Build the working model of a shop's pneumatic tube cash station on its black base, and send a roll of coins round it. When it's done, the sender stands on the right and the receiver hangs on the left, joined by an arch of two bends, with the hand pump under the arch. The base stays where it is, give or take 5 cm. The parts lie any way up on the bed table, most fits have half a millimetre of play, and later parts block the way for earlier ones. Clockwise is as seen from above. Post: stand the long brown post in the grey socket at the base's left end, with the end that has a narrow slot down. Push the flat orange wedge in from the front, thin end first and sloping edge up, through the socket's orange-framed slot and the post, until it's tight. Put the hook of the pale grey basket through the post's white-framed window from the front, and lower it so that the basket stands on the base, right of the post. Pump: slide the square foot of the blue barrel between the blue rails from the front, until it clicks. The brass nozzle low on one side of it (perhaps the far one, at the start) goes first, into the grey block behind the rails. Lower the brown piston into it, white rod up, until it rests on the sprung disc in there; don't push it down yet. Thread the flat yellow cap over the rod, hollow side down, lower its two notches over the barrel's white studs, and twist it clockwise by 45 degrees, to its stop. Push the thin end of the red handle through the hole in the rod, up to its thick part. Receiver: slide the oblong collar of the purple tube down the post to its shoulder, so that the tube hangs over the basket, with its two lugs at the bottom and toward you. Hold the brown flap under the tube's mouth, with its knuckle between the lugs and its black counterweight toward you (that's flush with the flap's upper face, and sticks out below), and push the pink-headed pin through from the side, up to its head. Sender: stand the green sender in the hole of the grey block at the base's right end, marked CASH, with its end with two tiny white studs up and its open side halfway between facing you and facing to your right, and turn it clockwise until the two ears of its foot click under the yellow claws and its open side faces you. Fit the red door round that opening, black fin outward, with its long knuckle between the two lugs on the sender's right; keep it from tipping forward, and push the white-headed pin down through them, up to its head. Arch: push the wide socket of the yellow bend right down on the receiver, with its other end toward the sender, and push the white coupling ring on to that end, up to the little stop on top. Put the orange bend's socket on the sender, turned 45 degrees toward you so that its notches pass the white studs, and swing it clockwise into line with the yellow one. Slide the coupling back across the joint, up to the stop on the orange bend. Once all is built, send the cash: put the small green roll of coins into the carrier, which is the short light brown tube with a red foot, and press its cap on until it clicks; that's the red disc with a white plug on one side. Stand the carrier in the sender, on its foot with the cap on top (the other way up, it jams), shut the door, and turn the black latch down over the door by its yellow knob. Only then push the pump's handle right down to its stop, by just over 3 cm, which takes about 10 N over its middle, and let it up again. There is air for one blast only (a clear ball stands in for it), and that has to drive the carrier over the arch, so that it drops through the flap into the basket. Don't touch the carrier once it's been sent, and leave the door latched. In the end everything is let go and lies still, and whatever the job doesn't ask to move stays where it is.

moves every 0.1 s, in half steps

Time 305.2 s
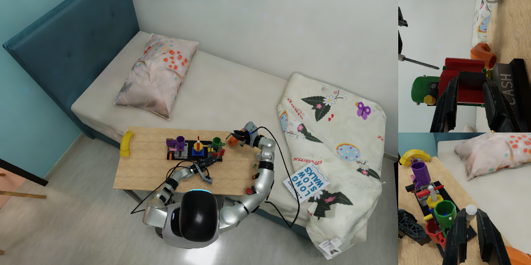C561 R544727375421530553555498583012e567717307 L528766357587495548505600501027e462752301

L518488491504504497490
L519490489504506497490
L519490489504506497490
L519488489504506497490
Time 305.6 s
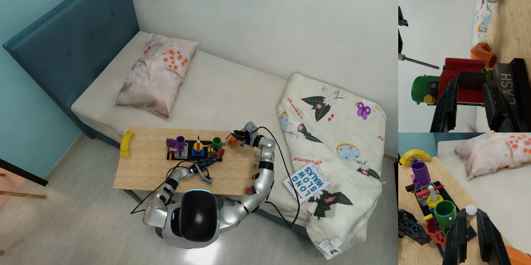C561 R544727375421530553555498583012e567717307 L528766357587495549505600501027e462752301

L517490488503506499490
L517492488503506499490
L520490487502506496490
L520490487502506496490
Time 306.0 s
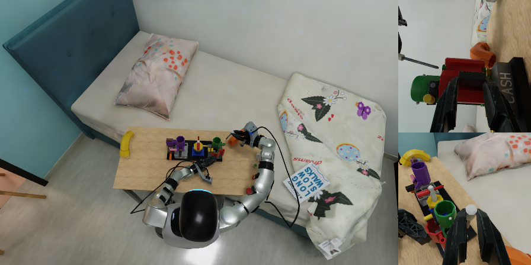C561 R544727375421530553555498583012e567717307 L528766357587496549504600501027e462752301

L519490489502506496490
L520488487504506497490
L520488487504506497490
L520486487504506497490
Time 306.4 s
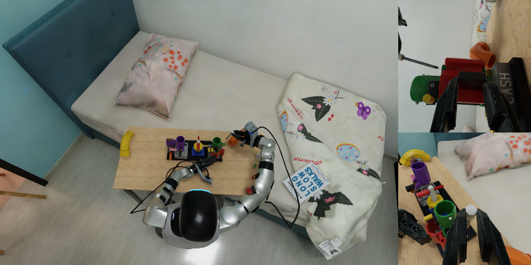C561 R544727375421530553555498583012e567717307 L528766357587496548504600501027e462752301

L519488489504506497490
L519488489504506497490
L519490489
L520490487
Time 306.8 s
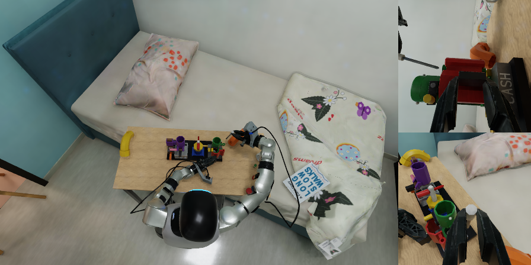C561 R544727375421530553555498583012e567717307 L528766357587495548505600501027e462752301

L520488487
L519488489
L519488489
L519488489
L519488489
L520488496
L521488504
L520488510
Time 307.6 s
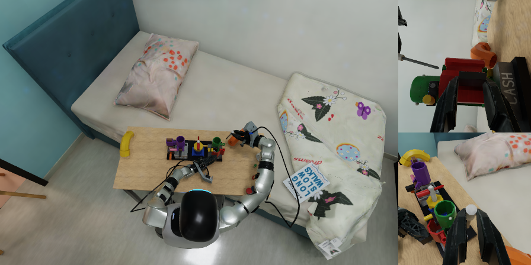C561 R544727375421530553555498583012e567717307 L528766359588495548504600502027e462751303

L517490511
L517490511499502497490
L519490512
L521488513
